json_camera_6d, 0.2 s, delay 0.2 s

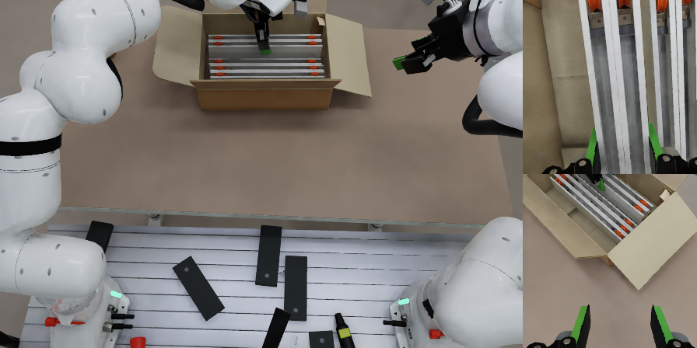R 295 -239 913, -43 -2 90, 70 -65 31, 61. L 9 -348 1213, 12 43 89, 4 90 -44, 43. Camera 1026, 0 -43 -90
{"right": {"position": [0.295, -0.239, 0.913], "rotation": [-0.578, -0.763, -0.291, 0.696, -0.646, 0.313], "gripper": 0.061}, "left": {"position": [0.009, -0.348, 1.213], "rotation": [0.992, -0.088, -0.090, 0.040, 0.897, -0.441], "gripper": 0.043}}

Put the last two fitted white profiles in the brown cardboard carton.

{"right": {"position": [0.295, -0.239, 0.913], "rotation": [-0.578, -0.763, -0.291, 0.696, -0.646, 0.313], "gripper": 0.060}, "left": {"position": [0.009, -0.337, 1.237], "rotation": [0.992, -0.092, -0.090, 0.043, 0.898, -0.437], "gripper": 0.004}}
